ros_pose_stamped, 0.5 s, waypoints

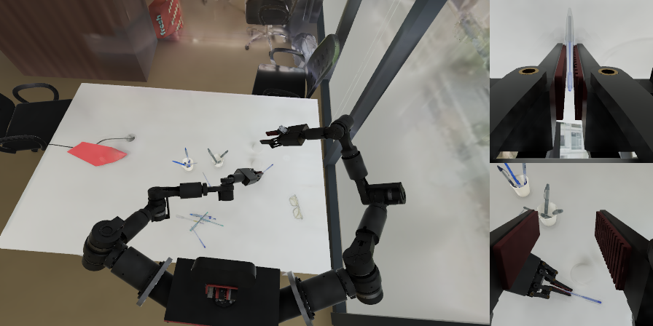R 609 -88 362, 31 68 -67, 91 -43 -1, 47. L 592 -90 19, 51 -46 -73, 67 75 0, 5. Camera -91 -42 1367, 48 3 -88, 10 -99 2
right_pose: {position: {x: 0.6093, y: -0.0883, z: 0.3620}, orientation: {x: -0.772, y: -0.488, z: -0.341, w: 0.223}}
right_gripper: {position: 0.0470}
left_pose: {position: {x: 0.5917, y: -0.0895, z: 0.0194}, orientation: {x: 0.332, y: 0.868, z: -0.131, w: 0.345}}
left_gripper: {position: 0.0053}

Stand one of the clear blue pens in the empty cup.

right_pose: {position: {x: 0.6109, y: -0.0889, z: 0.3632}, orientation: {x: -0.771, y: -0.487, z: -0.340, w: 0.229}}
right_gripper: {position: 0.0491}
left_pose: {position: {x: 0.5881, y: -0.0661, z: 0.0783}, orientation: {x: 0.284, y: 0.892, z: -0.140, w: 0.323}}
left_gripper: {position: 0.0001}
